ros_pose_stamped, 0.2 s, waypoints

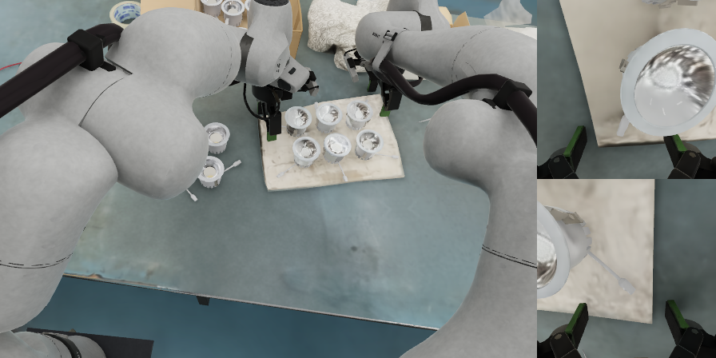R 715 -295 7, -17 -5 -98, 94 28 -17, 85. L 601 -9 7, -17 -6 -98, -93 -32 18, 86. Camera 4 -1 888, 46 -3 -89, 9 -99 7
right_pose: {position: {x: 0.7149, y: -0.2948, z: 0.0069}, orientation: {x: -0.597, y: -0.798, z: 0.069, w: 0.052}}
right_gripper: {position: 0.0854}
left_pose: {position: {x: 0.6011, y: -0.0092, z: 0.0072}, orientation: {x: 0.810, y: -0.579, z: -0.052, w: 0.075}}
left_gripper: {position: 0.0856}

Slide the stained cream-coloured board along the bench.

right_pose: {position: {x: 0.6881, y: -0.3033, z: 0.0069}, orientation: {x: -0.607, y: -0.789, z: 0.077, w: 0.059}}
right_gripper: {position: 0.0856}
left_pose: {position: {x: 0.5858, y: -0.0104, z: 0.0062}, orientation: {x: 0.800, y: -0.592, z: -0.059, w: 0.076}}
